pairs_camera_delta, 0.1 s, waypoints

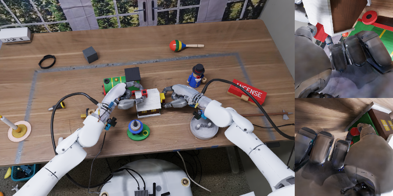R 66 18 970, -70 45 56, 8 82 -57, 14, tips -41 -157 224, -39 -179 224, -17 -148 123, 4 -150 118, 19 -160 112. L -15 -16 885, 85 10 51, -23 -80 55, 19, tips -66 145 222, -67 175 223, -34 144 125, -13 145 122, 3 153 113. Camera 879, 0 -50 -86

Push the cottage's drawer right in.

R: position x=-7 y=+1 z=-2 rotation rx=+0.0 ry=-0.5 rz=-0.3 grip=-14 thumb thumb_x=+0 thumb_y=+0 thumb_z=+0 index index_x=+0 index_y=+1 index_z=+0 | L: position x=-1 y=+7 z=+6 rotation rx=-1.0 ry=-0.5 rz=+0.3 grip=-19 thumb thumb_x=+0 thumb_y=+0 thumb_z=+0 index index_x=+0 index_y=-1 index_z=+0 little little_x=+0 little_y=+0 little_z=+0
